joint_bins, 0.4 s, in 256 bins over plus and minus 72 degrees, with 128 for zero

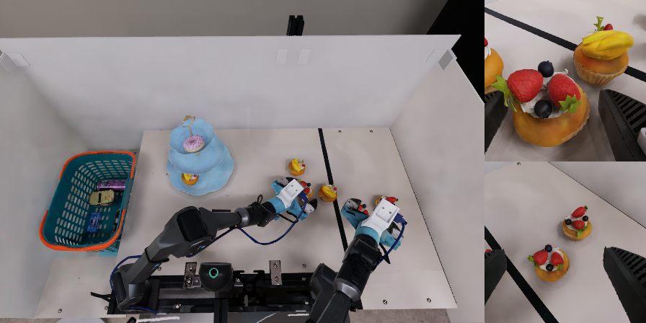R joints -40 34 -22 -3 28 5, 183 -438 164, 62 -53 -58, -65 -76 0, 93. L joints -63 136 -88 -19 -18 16, 320 -271 33, 51 -74 -43, -82 -57 0, 86. Camera -93 -30 935, 52 -1 -85, -2 -100 1

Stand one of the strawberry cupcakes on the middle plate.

128 128 128 128 128 128 254 128 128 128 127 128 129 234
